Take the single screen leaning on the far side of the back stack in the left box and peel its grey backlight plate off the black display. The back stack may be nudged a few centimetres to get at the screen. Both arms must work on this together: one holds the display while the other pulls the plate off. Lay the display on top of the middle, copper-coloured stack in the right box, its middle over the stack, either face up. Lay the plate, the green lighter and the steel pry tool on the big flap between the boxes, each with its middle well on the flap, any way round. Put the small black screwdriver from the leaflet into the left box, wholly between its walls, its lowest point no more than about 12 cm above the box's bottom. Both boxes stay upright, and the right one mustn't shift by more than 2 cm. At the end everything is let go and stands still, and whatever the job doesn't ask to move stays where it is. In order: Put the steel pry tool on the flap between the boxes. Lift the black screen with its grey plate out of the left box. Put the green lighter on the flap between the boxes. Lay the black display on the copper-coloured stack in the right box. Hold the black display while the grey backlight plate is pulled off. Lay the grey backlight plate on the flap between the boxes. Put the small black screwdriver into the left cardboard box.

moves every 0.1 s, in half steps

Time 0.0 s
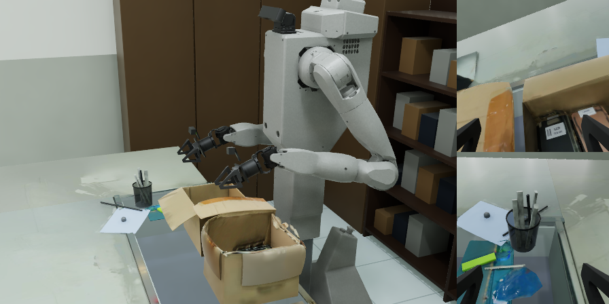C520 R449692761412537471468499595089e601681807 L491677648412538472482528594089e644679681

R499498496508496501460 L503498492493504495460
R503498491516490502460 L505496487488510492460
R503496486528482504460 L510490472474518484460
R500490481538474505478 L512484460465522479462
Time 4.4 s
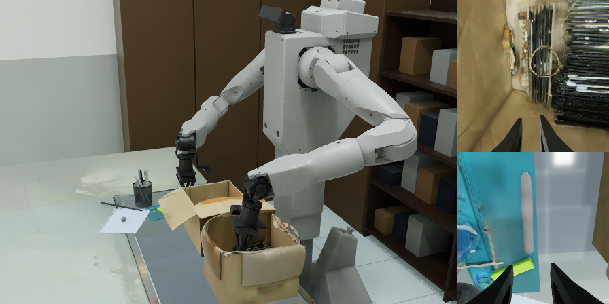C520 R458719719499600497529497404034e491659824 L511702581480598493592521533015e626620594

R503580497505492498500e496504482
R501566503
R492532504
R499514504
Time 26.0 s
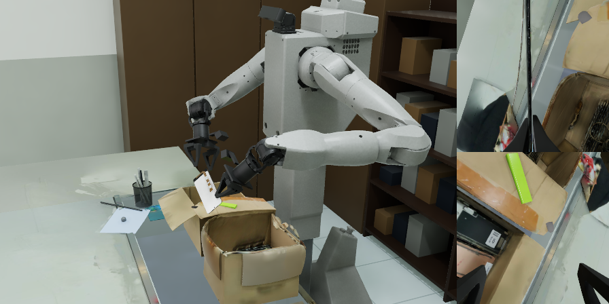C520 R478660650507580440439456434083e477650785 L490661593429570511560552560003e637628601

R459492555479512482500 L443470541515496518498
R483498534486506486500 L446474538514496515498
R464486547478512484500 L441472541515496518498
R475500540488508487500 L444472539514496515498
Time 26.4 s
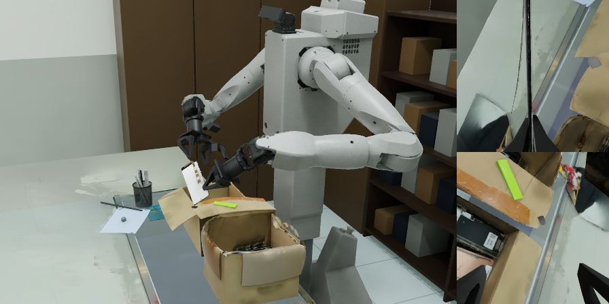C520 R473656657511570429431454444083e482656795 L480658602422561516553551568003e631633602

R453494549479514482500 L439470546515494518498
R475502534488508487500 L443470541513494517498
R458492540478514484500 L436468549519494519498
R482500526485506488500 L445476542515496516498
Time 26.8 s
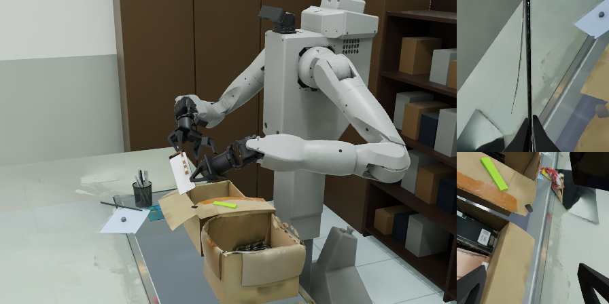C520 R465653664511559420423454456083e488661804 L469654611416551518545548575003e623643605

R461490533476512483500 L434476553519496519498
R479504522486506486500 L447482541514496515498
R458494530479512482500 L440478551517494519498
R476504521488508487500 L451486542514496514498
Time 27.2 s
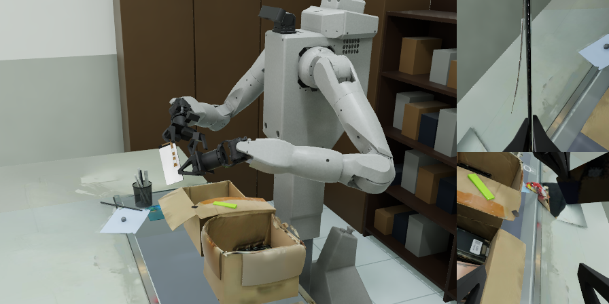C520 R459650669511546412416457467083e494666809 L459652621410539520538545581003e614654611

R458494523478514484500 L441488551517496517498
R479502512485508488500 L450490546514496514498
R460498522479512482500 L440492551517494517498
R476502513486506486500 L450494546514496514498
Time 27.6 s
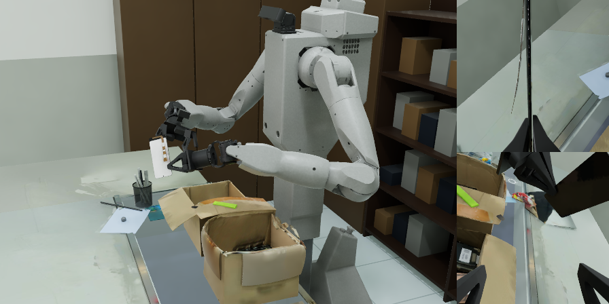C520 R452649672508533406410462479083e499670811 L449651630407529521532538587003e605664620

R461492514476512483500 L441494553515494516498
R476500506485508488500 L451494548514496515498
R462494512477512481500 L442492556517496517498
R478500507485506488500 L451494548514496514498
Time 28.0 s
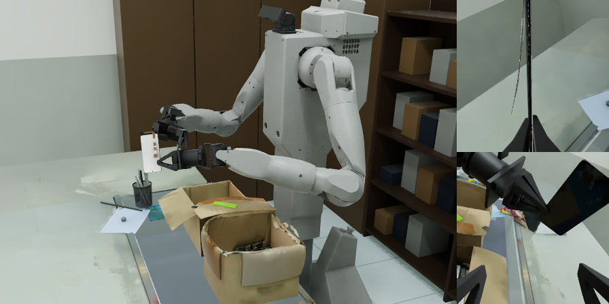C520 R445647675504520402406468490083e504673810 L440651640404518520525532591003e596673631

R461496509476512483500 L440494555515496516498
R475500504485508488500 L454494545512498515498
R461494507477512481500 L445494553515496516498
R477498505483508488500 L456496541511496512498
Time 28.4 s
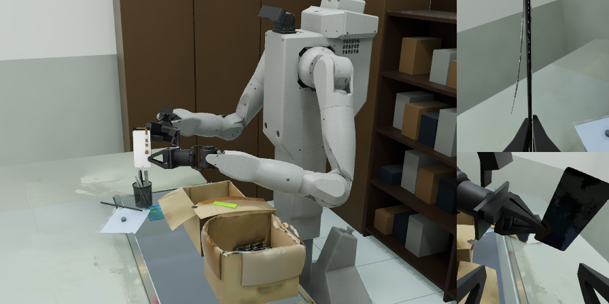C520 R438645677498507400403477500083e509676806 L430651649402507519520525595003e588679641

R464492506474512482500 L457494538511496510498
R448492509468514476500 L459496543511498510498
R437490505465518473500 L474494525507498509498
R444492495470516477500 L488494509
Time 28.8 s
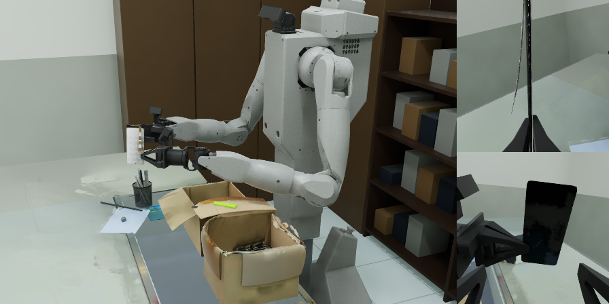C520 R426643679486487402401493515083e514680799 L424651656402501518518520596003e582682649

R460484469478510484500
R473482446486506491500
R482480438492502497500
R487472442e483490441
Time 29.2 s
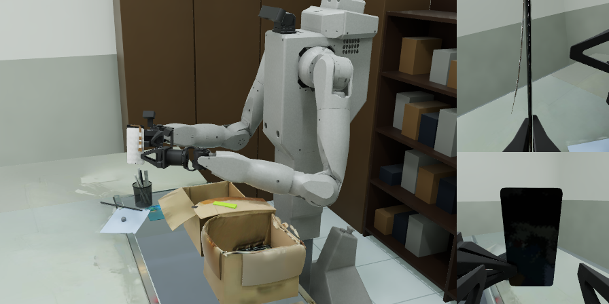C520 R422642669482480404402501518083e515681788 L424651656402501518518520596003e582682649

R491478467e490494462
R496490488
R498498499
R497500503
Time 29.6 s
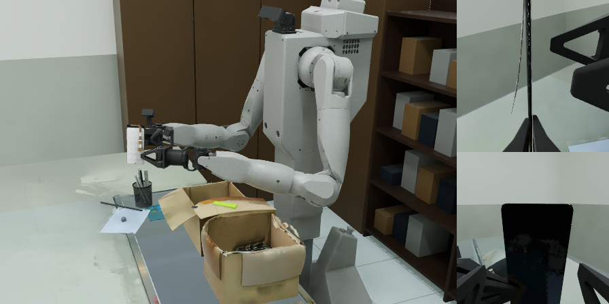C520 R422639665483479404402501518083e514680783 L424651656402501518518520596003e582682649

R497502503
R497500503
R497500503
R497500503
R495500502
R497500503
R497500503
R497502503
R497500503
R491504484
R487506464
R486502455
R494486451499500504500
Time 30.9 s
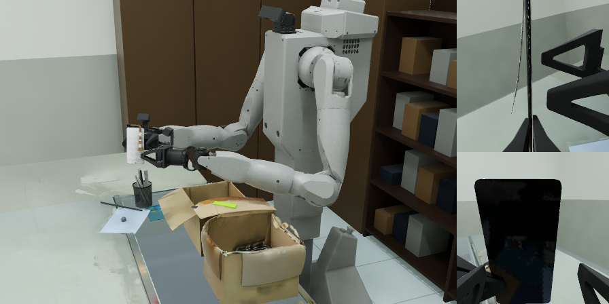C520 R419643661481481404402501519083e512679780 L424651656402501518518520596003e582682649

R501482468
R498486489
R499494497
hold
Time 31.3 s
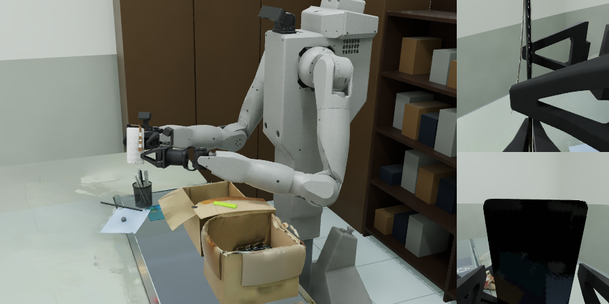C520 R420639657483479404402500518083e511678777 L424651656402501518518520596003e582682649

hold
R497500501500500500460
R497500501500500500460
R498500499500500500460
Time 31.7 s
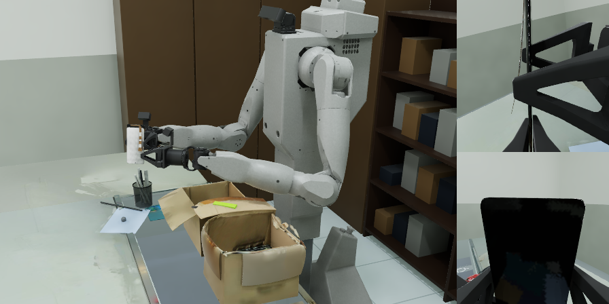C520 R420640657482479404402500518064e511678777 L424651656402501518518520596003e582682649

R500498500500500500460
R500498500500500500460
R500500500500500500460
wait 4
L500500500500500500540
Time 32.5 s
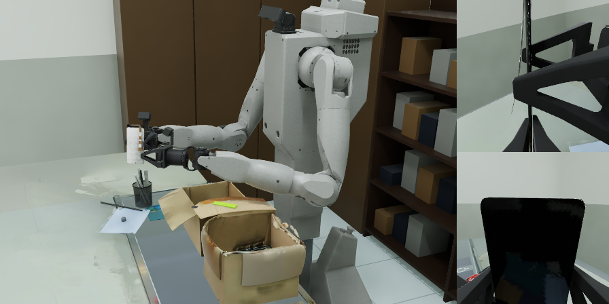C520 R420640657482479404402500518064e511678777 L424651656402501518518520596008e582682649

L503500499500500500540
L515502499498506499540
L527504497499514497540
L526502492499522496538
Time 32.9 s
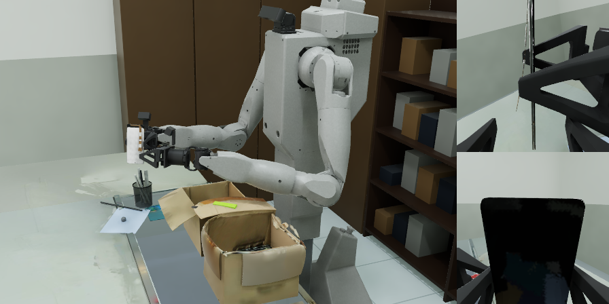C520 R420640657482479404402500518064e511678777 L427650655403501524523521595068e583680646

L523504489500526494523
R509498499500496500490 L519502490499532491508
R518496498502490501490 L517500483497534490500
R531494496503484499490 L524490475499530491500
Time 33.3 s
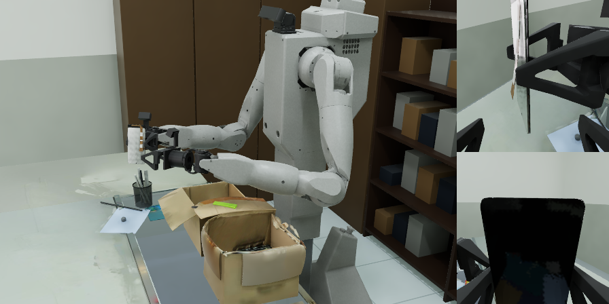C520 R421640657485480403401499515064e510677777 L431650654411506546546519587083e585675636

R538490494503480499490 L532486475500526489500
R552484491503472499490 L546490484501522490500
R561482490503468499490 L553492489502518488500
R563478491502468501490 L556494492504516489500
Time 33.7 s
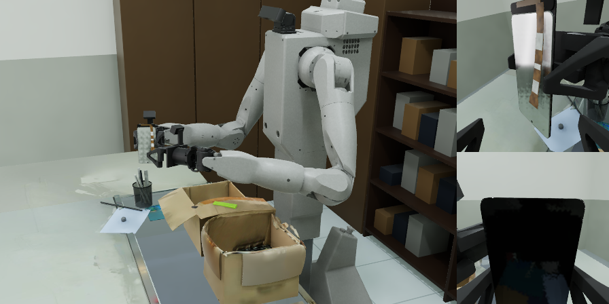C520 R432638655505482402400500495064e508676779 L440646650419510558559515579083e588670627

R563478491502466501490 L560496498504518489500
R563482491504466499490 L556498497506518489500
R561480490504468499490 L552498497506518489500
R551482493503472499490 L540498495505518491500
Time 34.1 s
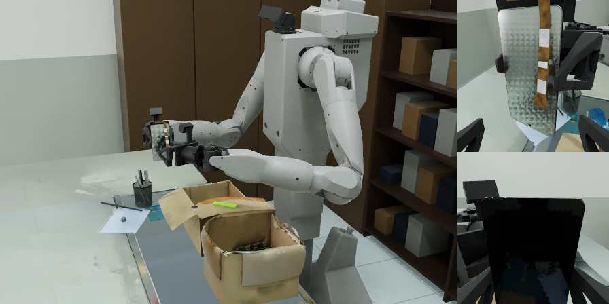C520 R445635653527485405404500472064e504674779 L450644649428512569570508571083e593667622

R545484493503476499490 L534498495503520491500
R532488494502482501490 L524498494503516492500
R522490497500488500490 L514502490502510494500
R511494500500494500490 L508500496503506497500
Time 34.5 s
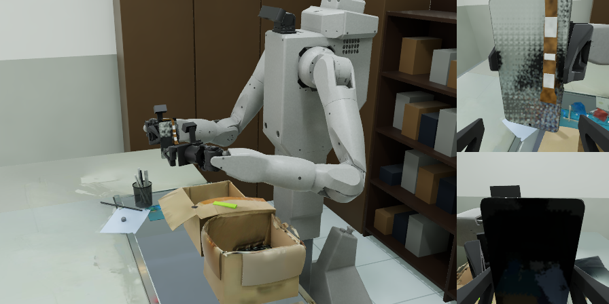C520 R451633652538485409408500462064e502672778 L455643648436514575577505564083e594664619

R504498499 L504502501
L501504503
L501504503
L501504503
L501504503
L501504504
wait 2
L488506517
L473512533501500498500
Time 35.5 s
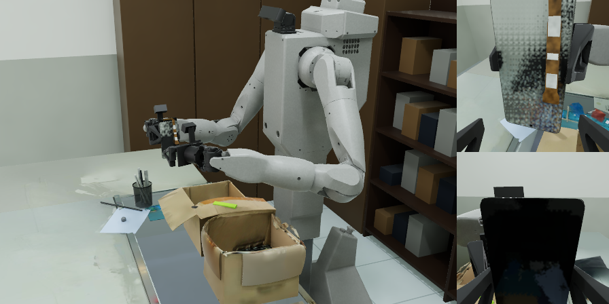C520 R452633652539486409408500461064e502672778 L454644650437514576577503563083e593664619

L467512544
L467508539
L480502520
L492500506
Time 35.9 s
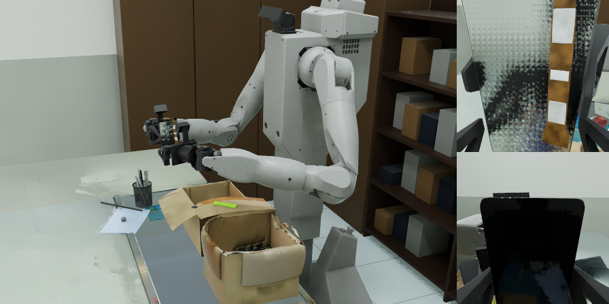C520 R452633652539486409408500461064e502672778 L449645657437513577578503563083e588666623

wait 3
L500502494
L499502491
L498502493
hold
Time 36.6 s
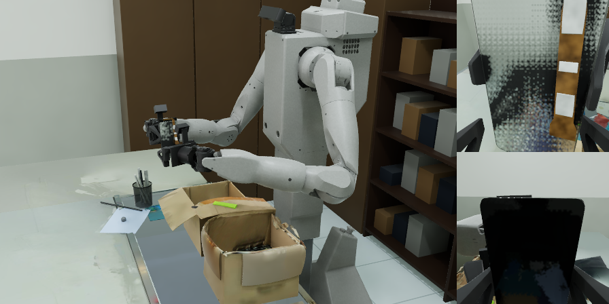C520 R452633652539486409408500461064e502672778 L448646656437514576577502564083e588666622

hold
hold
L500498500500500500494
L500498500501500498494
L500498500501500498489
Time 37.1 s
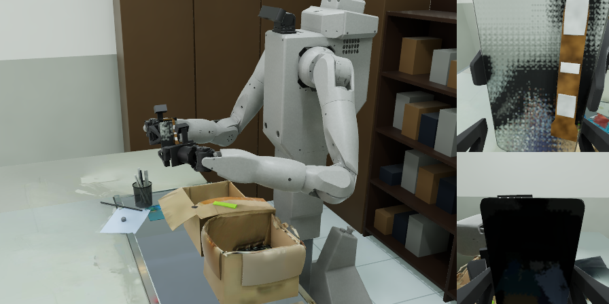C520 R452633652539486409408500461064e502672778 L448646655437514576577502564076e588666622

L500498500500500500489
L501498503500500500489
L501498503502502501489
L502500501502502501489
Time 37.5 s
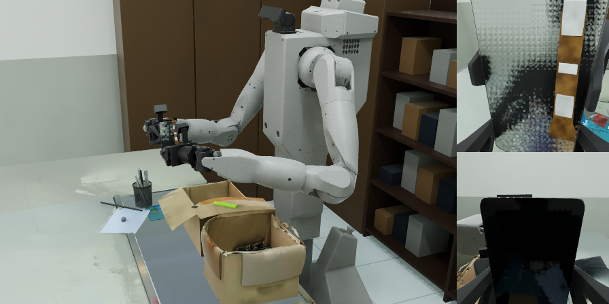C520 R452633652539486409408500461064e502672778 L449646656437514577578502563062e587666622

L500500500500500500489
L498500499500500500494
L500500500500500500494
L501498498499492502494
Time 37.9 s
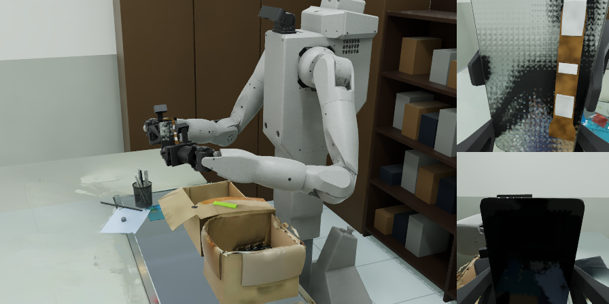C520 R452633652539486409408500461064e502672778 L449646656437514576577502563061e588666622

L501498496499486502505
L500498494499480502500
L501500492499480502500
L501500492501482503500
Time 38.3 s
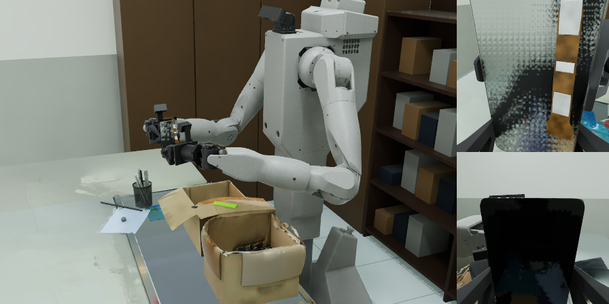C520 R452632652539485409408500461064e501672778 L449645655429514569570504572061e592668624

L501500492501482503500
L503500492499480502500
L501500492499480502500
L501502490499480502500
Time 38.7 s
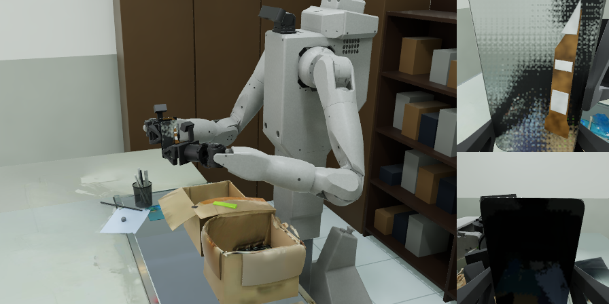C520 R452632652539485409408500461064e501672778 L449645653420513559560506580061e596671628

L503500492501480503500
L503502491499480502500
L503502491499480502500
L503500492499482502500
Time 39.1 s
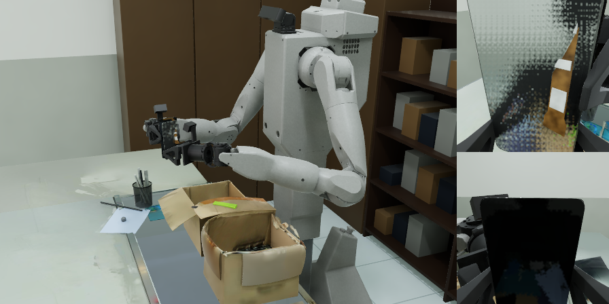C520 R452632652539485409408500461064e501672778 L449645652413512549550507587061e599674632

L503500491499480502500
L503498492499480502500
L503498491499480502500
L503498492499488502500
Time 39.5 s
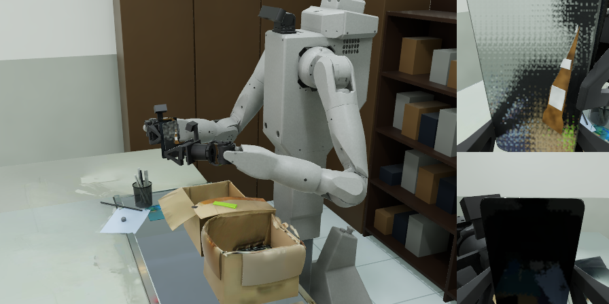C520 R452632652539486409408500461064e501672778 L450646651408512538539508592060e602676636

L502498494
hold
hold
L499498496
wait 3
L503502497502498494500
L505504498507498486500
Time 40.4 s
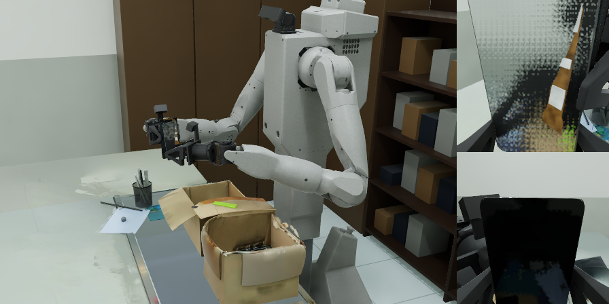C520 R452633652539486409408500461064e501672778 L450646651408514536538506592060e602677637

L513512500514496473500
L516516502517494466505
L516520502515494465500
L515520505516496467500
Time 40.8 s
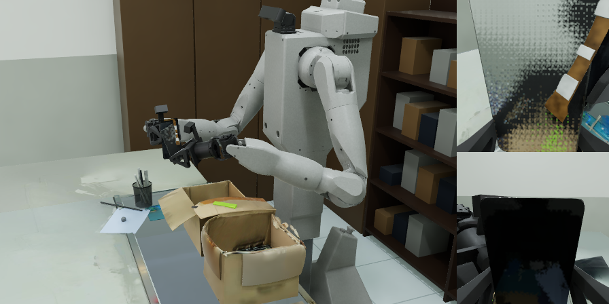C520 R453633652539486409408500460064e502672778 L454650651411531535533489594059e602677637

L513522505512498479500e502492484
L513524505507500487500e516484474
L520548499499502496500
L526572499
